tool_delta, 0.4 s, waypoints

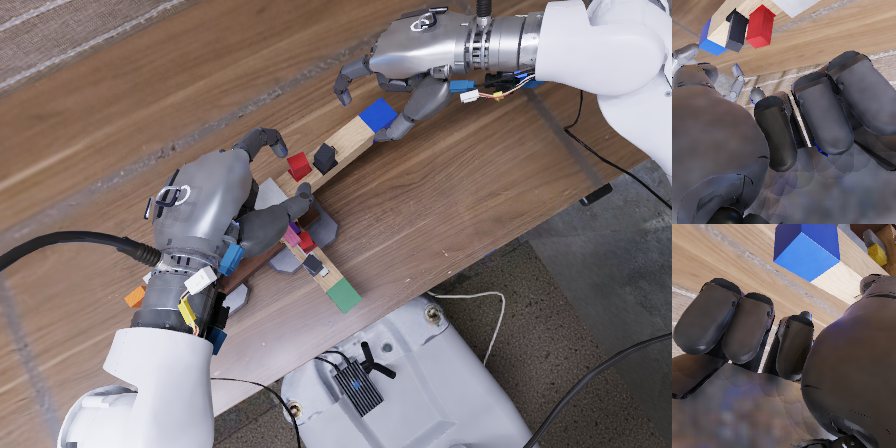R 42 532 262, -42 85 -32, 63 2 -78, 55, tips -28 -131 240, -25 -193 239, -4 -138 138, 19 -142 130, 32 -145 124. L -51 456 156, 49 80 35, -52 -5 85, 37, tips -50 144 230, -48 188 230, -18 138 131, 4 142 127, 22 144 123. Camera 768, 0 98 21, 100 0 0

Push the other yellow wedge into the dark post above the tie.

R498500496500501500503 L471466477502482498503l500500500
